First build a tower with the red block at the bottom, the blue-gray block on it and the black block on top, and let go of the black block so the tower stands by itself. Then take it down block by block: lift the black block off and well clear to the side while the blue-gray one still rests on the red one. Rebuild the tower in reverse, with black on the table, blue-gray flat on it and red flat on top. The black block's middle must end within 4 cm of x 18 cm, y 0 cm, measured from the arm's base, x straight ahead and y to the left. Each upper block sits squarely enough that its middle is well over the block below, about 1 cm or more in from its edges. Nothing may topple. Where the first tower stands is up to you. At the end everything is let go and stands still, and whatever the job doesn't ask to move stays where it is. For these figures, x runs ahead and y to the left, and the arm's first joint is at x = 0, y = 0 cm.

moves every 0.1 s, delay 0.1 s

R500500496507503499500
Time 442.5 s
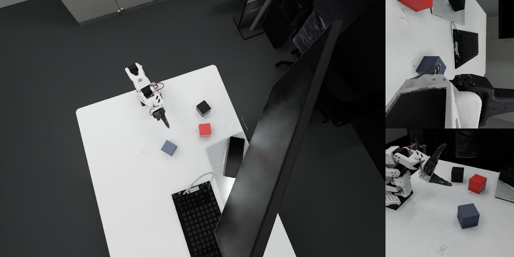C578 R477686294547546424490588547114

R500499491513507497500
R500500489515509497492
R500502489515509497492
R501503490515510497490
R500504491515510497494
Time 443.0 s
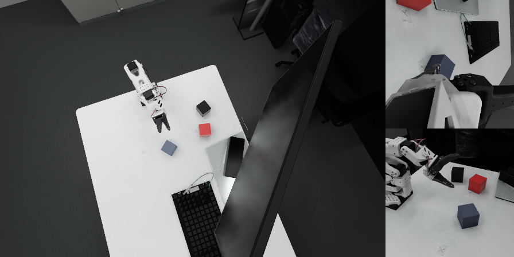C578 R477688291539563433498573568106

R500505491515510498492
R500506492515511498495
R499507492514512498493
R500506492514512499495
R500506492514512499492
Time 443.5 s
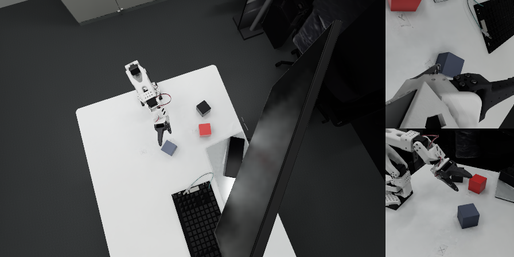C578 R478692287529580447514551585096

R500506492513512499495
R499507492514513500493
R499507491513513500495
R500503494507508500500
R500503495506507500495
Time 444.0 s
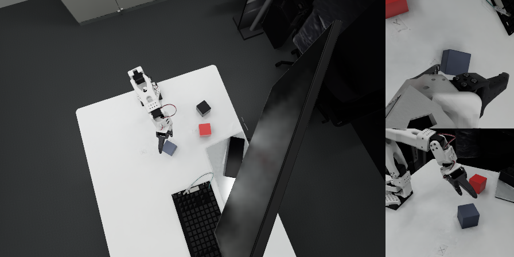C578 R478695284519591464531529590087

R500504494508510500495
R500504494508509501500
R500503494508509501495
R500504493508510501495
R499504493507510501500
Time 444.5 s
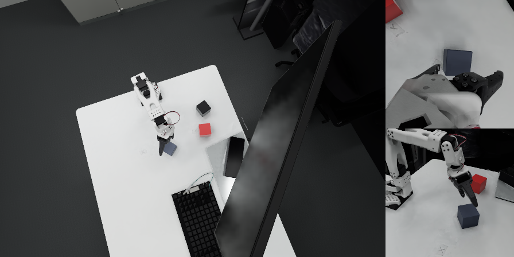C578 R478698282513596476543516589080

R499502495503506500500
R500500497
R500500498
R500500498
R500500498
R500500497
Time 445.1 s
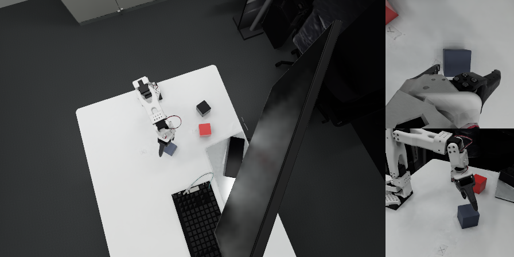C578 R478698281510597480548513587078

R500500498
hold
hold
R499511499
R499522500
R499525501501500501495
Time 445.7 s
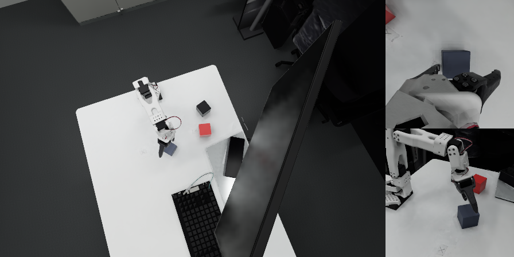C578 R477701281511597479549513586078

R498522499501500501495
R498516498501499501492
R497511498501499501494
R499505498500500500460
R500502499500499500460
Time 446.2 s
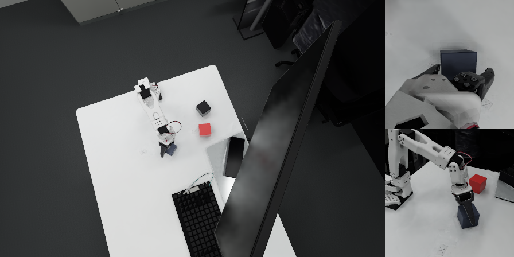C578 R476709280509598481551512585064

R500501500500499500460
R500501500500499500460
R501501500499499500460
R500501500500499500460
R501491500500497500490
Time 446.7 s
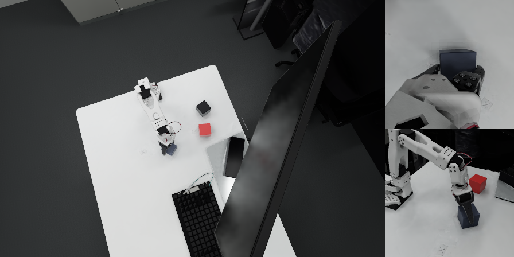C578 R476710280509598480551512585056

R501481500499496501490
R512474505499492500490
R523468508497488499490
R529472512497486498490
R529476512497487498490
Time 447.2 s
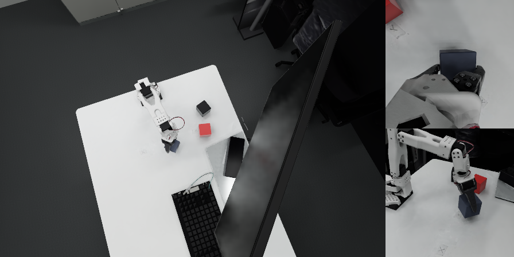C578 R481702283510598484539511591056

R528478512498488498490
R530482513498488498490
R531486515499488498490
R530487516500489499490
R529490515500490499490
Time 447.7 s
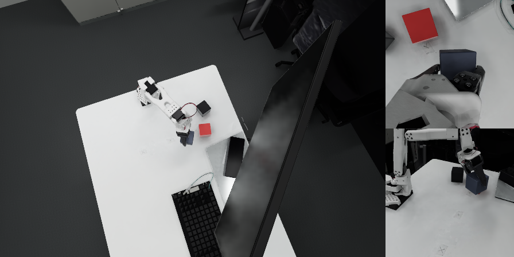C578 R497693290516597484516513598056

R527494513499490498490
R522497511499492499490
R517496510500494499490
R512496507500496499490
R509499505500497499490
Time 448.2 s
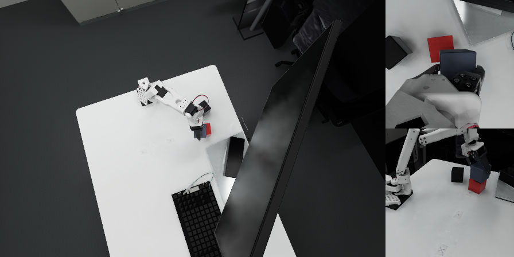C578 R508692296519597487501513599056

R509502505500497499490
R508501505500497499490
R507500504499498499490
R507500504499497499490
R507499504499497499490
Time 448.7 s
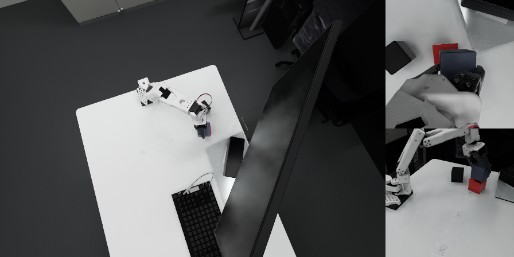C578 R512694297519597488496513599056

R507499504499498499490
R505499504
R502498502
R501497502
R501497502
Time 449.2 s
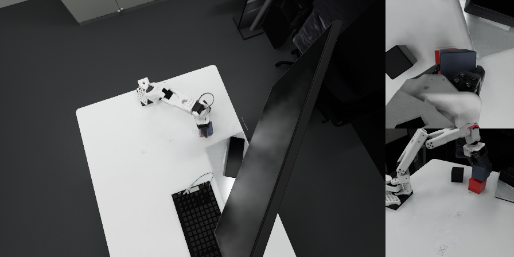C578 R514694298520597488494513599056

R500497501
R500496501
R501497501
R501497501
hold
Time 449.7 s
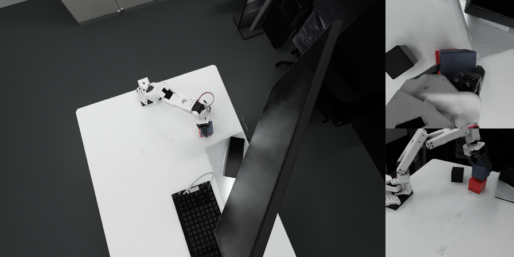C578 R514694299520597488493513599056

hold
hold
hold
R499503502500500500490
R498508504501499501490
R499507502
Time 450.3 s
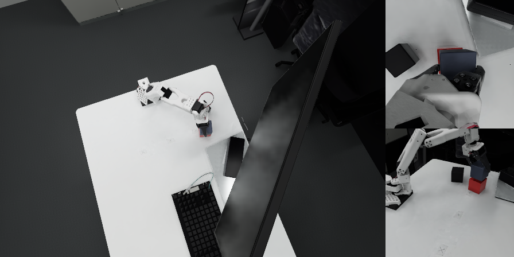C578 R513695300518598490493512599056

R501504500
R502501499499500499516
R501500500500500499516
R501498502500500499521
R501498504500500500511
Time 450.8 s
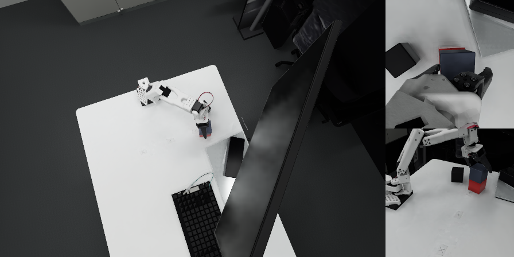C578 R513696300519598489493512599070

R500488503498497498505
R500477501496494496500
R499482503497494498500
R500492504499495500500
R498499514500490503500
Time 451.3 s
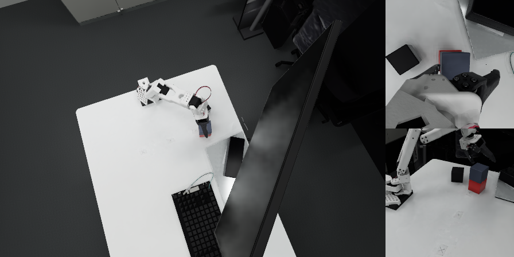C578 R514688301525596486489517598077

R497503523500486504500
R496509529499483502500
R497513530497482499500
R496510518499489500500
R497510514499490500500
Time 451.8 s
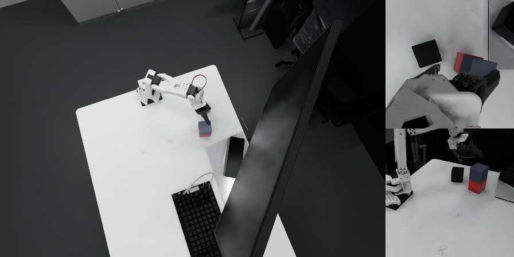C578 R512690314526596491465518592077

R499512517498488499500
R498513518499489500500
R498509511499492500500
R498508508499493500500
R499508508499494499500
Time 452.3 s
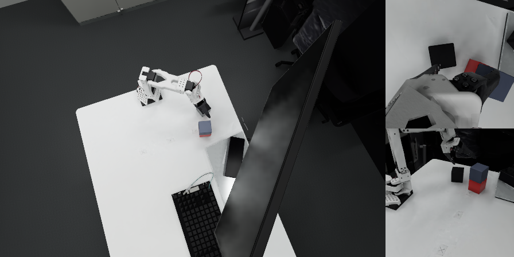C578 R511695321529596493451521585077

R499508508499494500500
R499507506499494500500
R499507505499495500500
R499506506499495500500
R499506506499496500500
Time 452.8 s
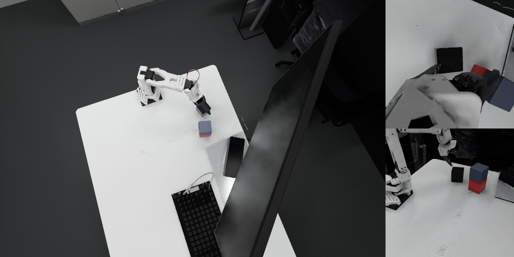C578 R511697324531595494445523580077

R500506504500497501500
R499504502
R500503501
R500503500
R499503500
R500503500
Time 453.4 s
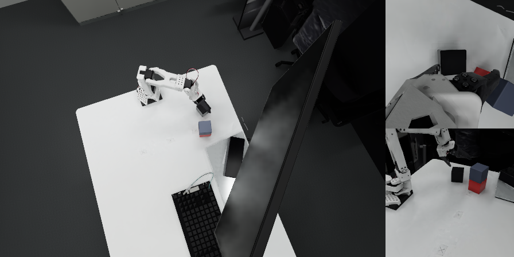C578 R510698325531595495443523579077

hold
hold
hold
hold
R499512500
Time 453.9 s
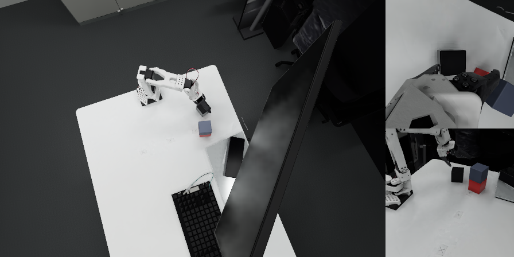C578 R511698325532595495442524578077

R499522499500501500500
R498525499
R499522498
R500516497500501501491
R501511496500501501491
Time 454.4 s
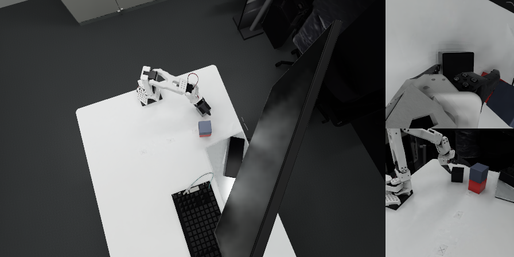C578 R511708325532594495442524578076

R501505497500500500460
R500502498500501500460
R500500499500501500460
R499500499500501500460
R499500499500501500460
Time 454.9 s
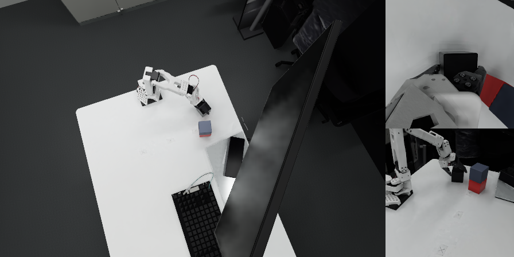C578 R512710325532595494442524578058

R500489499501503500490
R499477499501504499490
R501461497502508497490
R504450495503512494490
R505447490502512494490
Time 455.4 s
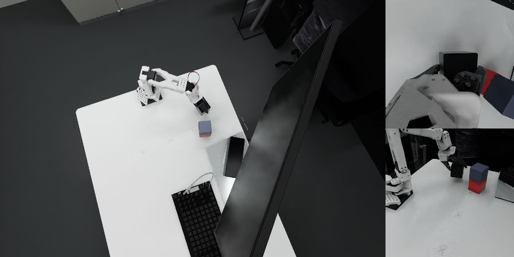C578 R511701324530595495447521582058

R503448486501512494490
R503454477500513494490
R503462469499513495490
R503479468498512496490
R502493473498508496490
